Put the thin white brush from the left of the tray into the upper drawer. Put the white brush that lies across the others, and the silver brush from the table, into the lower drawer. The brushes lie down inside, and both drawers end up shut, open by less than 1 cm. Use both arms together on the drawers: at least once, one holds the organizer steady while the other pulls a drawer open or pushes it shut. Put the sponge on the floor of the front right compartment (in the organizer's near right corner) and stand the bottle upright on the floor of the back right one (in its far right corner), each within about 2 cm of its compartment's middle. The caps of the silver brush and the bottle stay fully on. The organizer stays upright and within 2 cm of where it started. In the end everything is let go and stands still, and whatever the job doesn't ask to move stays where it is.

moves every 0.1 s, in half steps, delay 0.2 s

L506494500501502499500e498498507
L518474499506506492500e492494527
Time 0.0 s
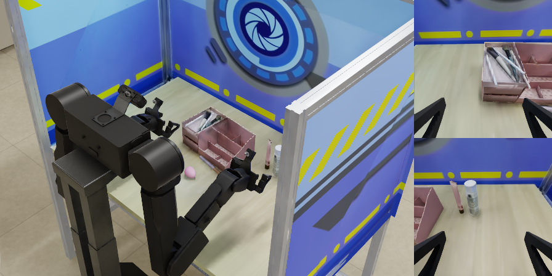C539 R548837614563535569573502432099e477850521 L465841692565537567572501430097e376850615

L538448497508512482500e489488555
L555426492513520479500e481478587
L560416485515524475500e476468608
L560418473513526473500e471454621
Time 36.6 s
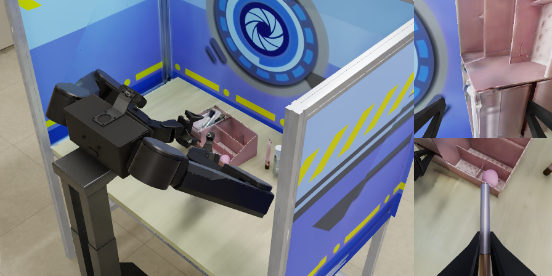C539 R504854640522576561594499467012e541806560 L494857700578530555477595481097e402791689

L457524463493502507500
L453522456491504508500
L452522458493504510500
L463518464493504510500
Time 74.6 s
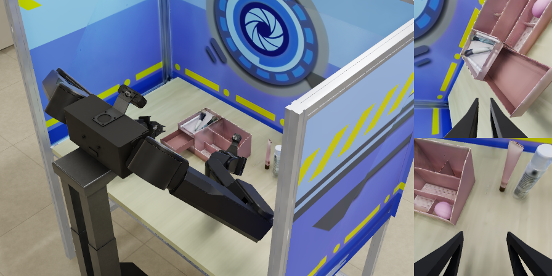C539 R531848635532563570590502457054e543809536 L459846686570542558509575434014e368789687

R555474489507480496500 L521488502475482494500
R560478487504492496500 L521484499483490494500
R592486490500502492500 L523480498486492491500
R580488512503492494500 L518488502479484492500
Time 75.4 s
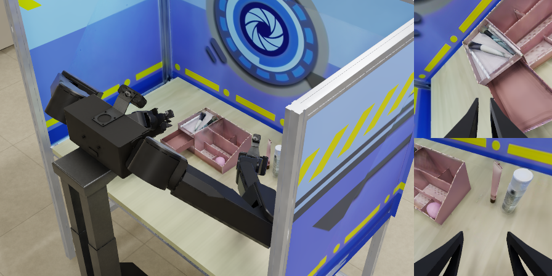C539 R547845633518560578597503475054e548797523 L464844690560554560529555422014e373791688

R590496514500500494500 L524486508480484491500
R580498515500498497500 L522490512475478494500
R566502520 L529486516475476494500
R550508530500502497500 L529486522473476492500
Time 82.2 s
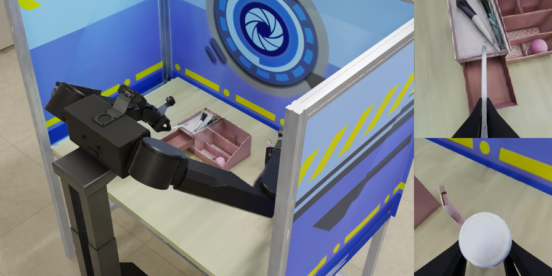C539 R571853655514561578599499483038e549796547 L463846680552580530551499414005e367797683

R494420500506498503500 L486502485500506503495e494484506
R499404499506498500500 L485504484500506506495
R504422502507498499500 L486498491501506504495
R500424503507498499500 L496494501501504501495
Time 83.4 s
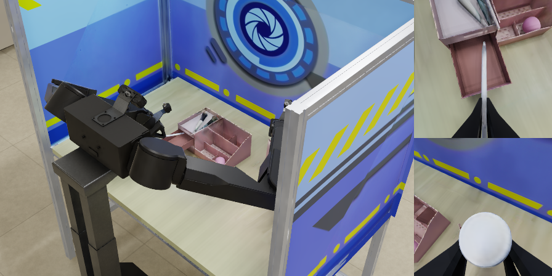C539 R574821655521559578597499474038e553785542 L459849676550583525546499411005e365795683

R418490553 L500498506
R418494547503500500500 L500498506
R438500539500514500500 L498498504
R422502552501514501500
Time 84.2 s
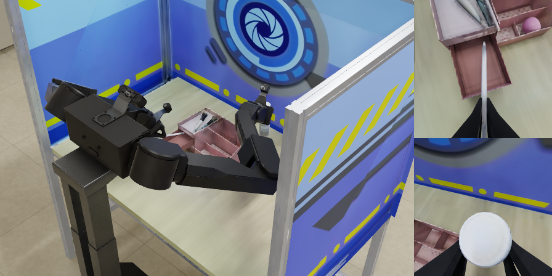C539 R553817673542558570586499449038e547789565 L459849676550583525546500411005e365795684

R449496540500508500500
R462494539500520500500
R455494545501514499500
R441496545503506500500
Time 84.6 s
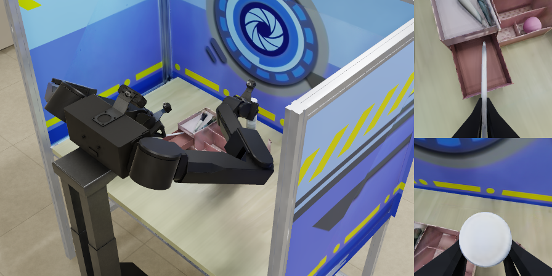C539 R545818679550559564579500439038e540791578 L459849677550583526546500411005e365795684

R461500531500510500500
R481512524499510499500e472496540
R480516522500506500500
R487526512
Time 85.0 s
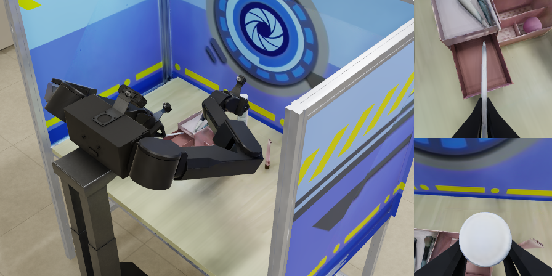C539 R536818685553558562576500435038e534791587 L459849677550583526546500411005e365795684

R491534505
R493540498
R492538497
R491524503
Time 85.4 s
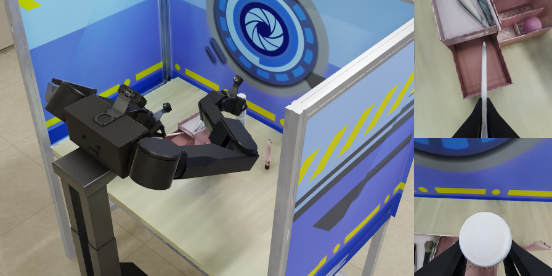C539 R535821688555557561575499434038e531791591 L459849677550583526546500411005e365795684

R490520504
R490522501
R492524500
R493522501
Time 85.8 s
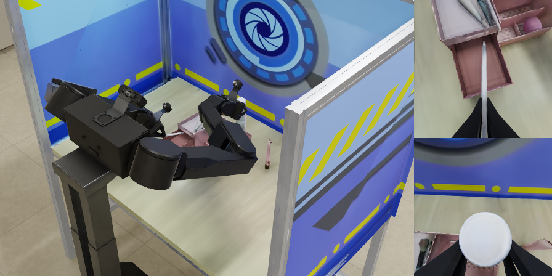C539 R535825688555557561575498434038e530794591 L459849677550583526546500411005e365795684

R493514501
R491508503
R490506501
R491506503
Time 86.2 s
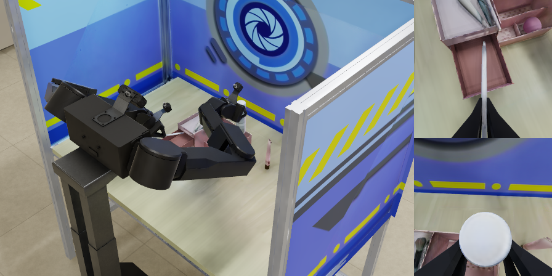C539 R535828687555557561575498434038e529796590 L459849677550583526546500411005e365795684

R491504503
R490506501
R493504501
R494502500
hold
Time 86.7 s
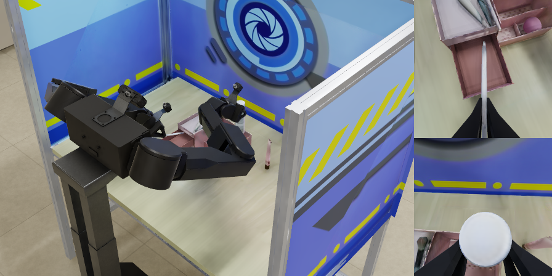C539 R535828688554558561575499434038e529796590 L459849677550583526546500411005e365795684

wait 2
R499520499 L500514503496500507496
R497540494 L500526506493500515496
R497568491 L504530513493498515496
R502580490 L511528514494498511496
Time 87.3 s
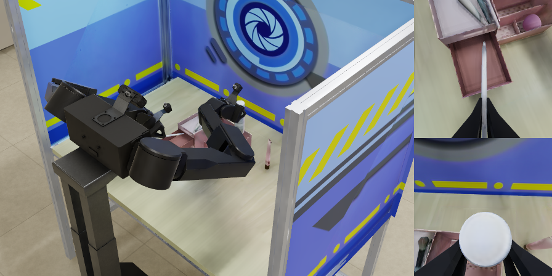C539 R534830688554557562575501434038e528799590 L458851677545586524546500411005e365794684

R507582493 L521522505496500504496
R507582496 L527518505
R506564494 L521514505
R507556493 L531514512
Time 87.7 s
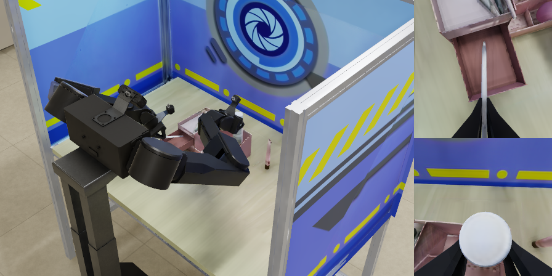C539 R533845688553557563576501435038e524806588 L459854680541589522546501411005e368794685

R509550497 L541514517
R507544496 L552512523500498497496
R504538493 L550512524500498494496
R504530496 L546514522
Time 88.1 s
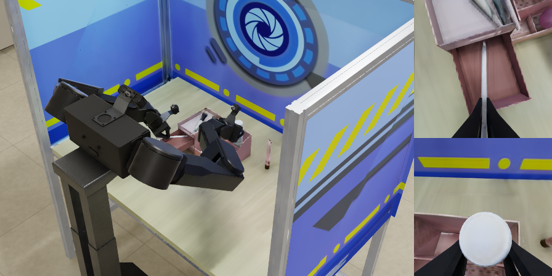C539 R533854687554558562575501434038e521811588 L464856684541588523546501411005e372796685

R506524497 L542514521500498497496
R503516497 L538510517502498496496
R504510496 L531510509502500493496
R503510494 L520514503502500493496
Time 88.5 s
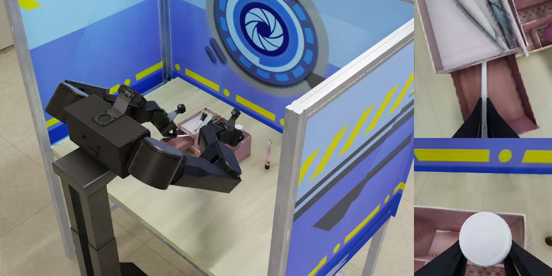C539 R534857688554557562575501434038e519812588 L470858688543587524546501411005e376797686

R503510494 L513520502503498492496
R503510494497502500517 L510526493503500489496
R503510494497502500517 L505534487502500490496
R492496483499502499512 L502526490
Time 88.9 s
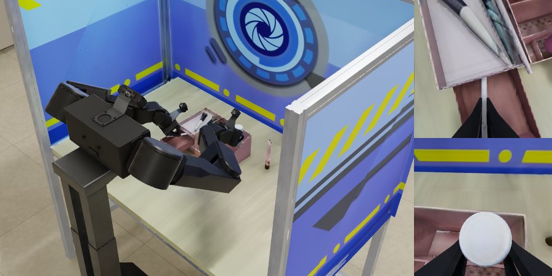C539 R534857688554557562575501434042e519813588 L473859690549583527546501411005e377799685

R480480473 L506514494
R461462468e529492478 L510504496499500499514
R464450462503492497500e536486474 L509504495499500499514
R467446451503486497500 L503484492499500499512
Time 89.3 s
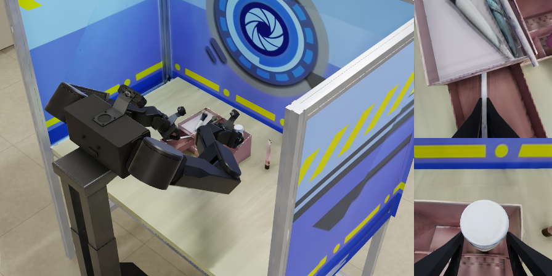C539 R531856684555559559573501431053e520813587 L472862689550582527546501411005e376800684

R473432446506482494500 L499462490
R473436440506480494500 L496452487
R475440438507478493500 L499444484502502493500
R472444438506478494500 L493446496503500494500
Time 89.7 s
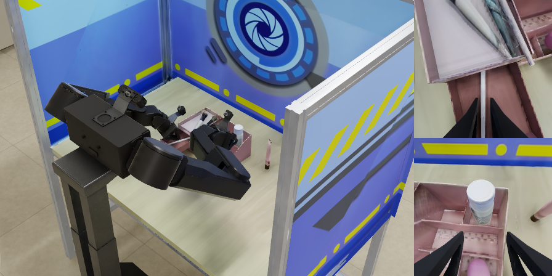C539 R525850674551560562577501436053e527811580 L472860687549583526546500411015e376800684

R484460460504486496500 L496464496
R485458461507486496500 L495470489504500493500
R480456450506484494500 L485472481505498490500
R484460446504484496500 L482476475503500492500
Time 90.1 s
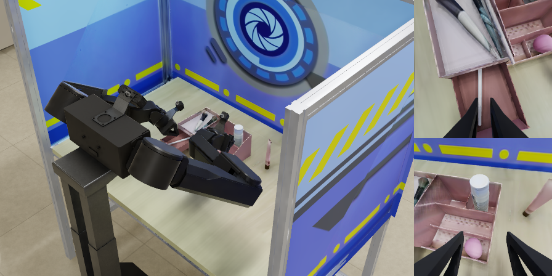C539 R520843664544558569584501445053e535808570 L471853687551581528547500412015e373798685

R488466459503488497500 L468496464505496490500
R488468467503490497500 L462504454507492485500
R494474479504492496500 L447516432506494483500
R502482487503496494500 L444514426509494480500
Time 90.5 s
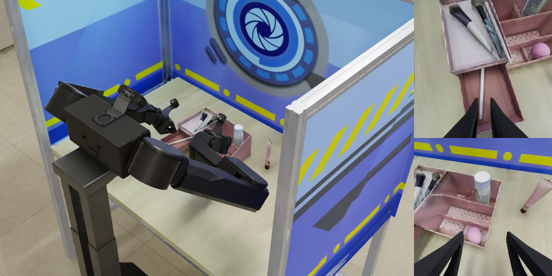C539 R516838656539557572588502452053e539806565 L466850683557574536552502415015e369800682

R506488494 L454512436505494485500
R504488496 L459516439502496487500
R504488496 L463512449506496486500
R504488496 L465532451502496493500
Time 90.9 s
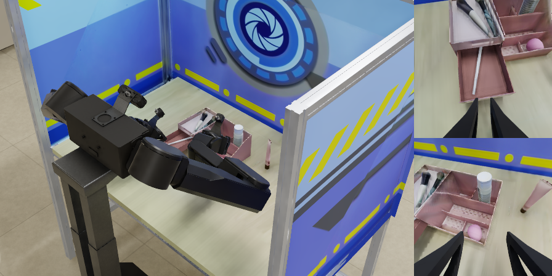C539 R516837654538556573588501453053e540806564 L459852675563564545557501418015e362805677

R506490494 L473544457499498496500
R504496496 L487544471
Re499508493 L491546481
Re496510493 L496542490
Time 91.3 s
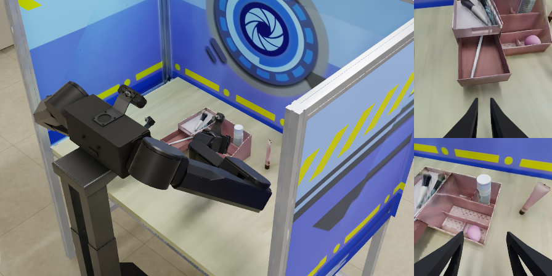C539 R516836654539555574589500453053e540805563 L453856669565558549559501420015e358810672

R499504499 L502534496
R499508499 L506530500
L508522503
L510514505
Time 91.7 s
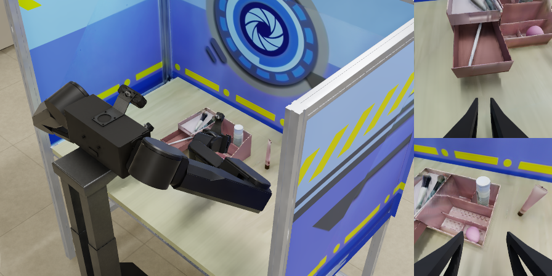C539 R517835654539554574589499454053e540805563 L452861668565558549559501419015e357812671

L511510506
L514506509
L517504512
L515500510
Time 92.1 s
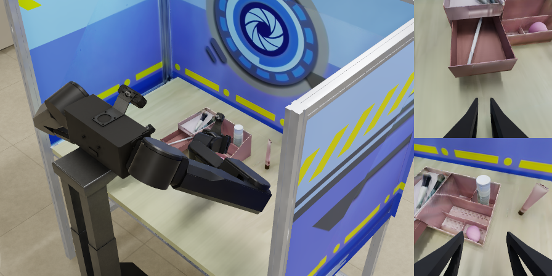C539 R516836654539555574589500454053e540806563 L453864669565559548559501419015e358813670

L511500503
L507502499
L508502500
L508500500
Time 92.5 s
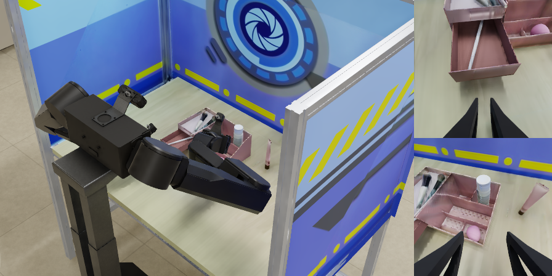C539 R516836654539555574589500454053e540806563 L454864671565558549559501419015e359813671

L508500500
L506500500
hold
hold
hold
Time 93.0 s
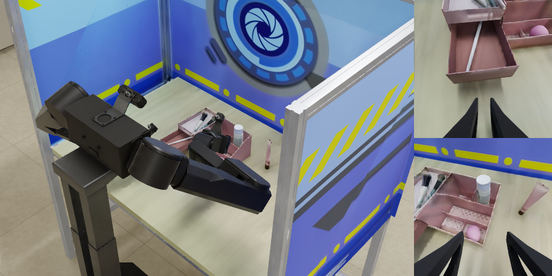C539 R516836654539555574589500454053e540806563 L455864671565558548559501420015e359813671

hold
L511498506
L522498515
L529494522
L529494525
L533498532
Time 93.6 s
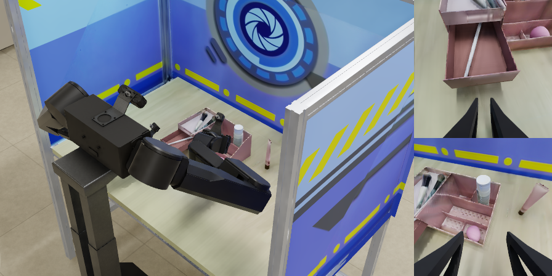C539 R516836654539555574589500454053e540806563 L458864672565559548559500419015e361813671

L541498541
L550496552
L552498558
L533498541
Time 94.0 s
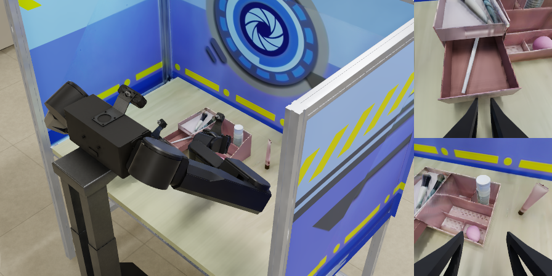C539 R517836654539555574589500454053e540806563 L465864678565559547559500419015e366814673

L529500539
L536504541
L538500543
L530494538
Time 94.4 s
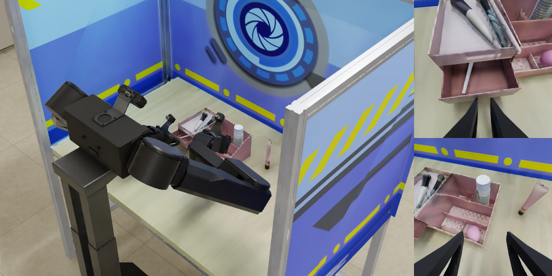C539 R517836654539555574589500454053e540806563 L473864685565559547559500419015e372813675

L514502523
L514504520
L512500516
L511500514
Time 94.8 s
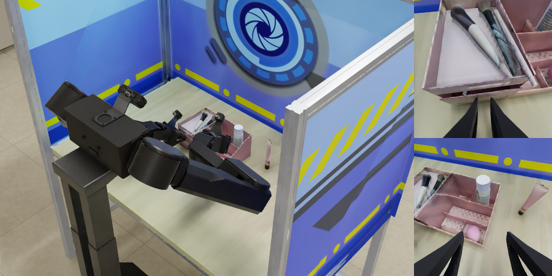C539 R517836654539555574589500454053e540806563 L478863692565559548559500419015e377813677

L510500513
L511498514
L507498510
L504498504
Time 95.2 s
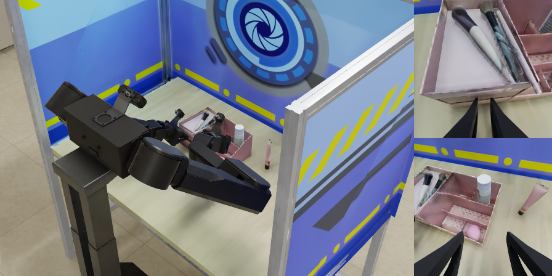C539 R517836654539555574589500454053e540806563 L480863693565559548559500420015e378813677

hold
hold
L485496484
L468494469
L449490455500506500500
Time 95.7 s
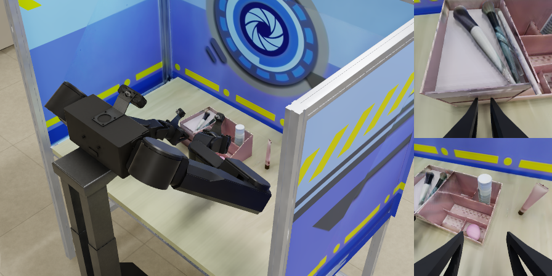C539 R517836654539555574589500454053e540806563 L480863695565559549560500420015e377813677

L435488452500510500500
L444490476503506500500
L454486486503508500500
L461484488501510499500
